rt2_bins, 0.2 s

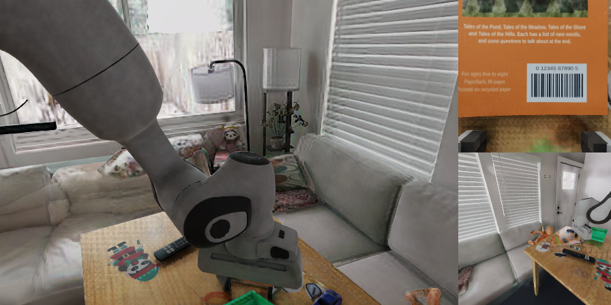R 604 -17 13, 0 0 -100, 83 -56 0, 77. Camera 430 -427 474, 30 89 -36, 95 -33 -2

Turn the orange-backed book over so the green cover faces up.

0 130 132 127 128 128 127 0
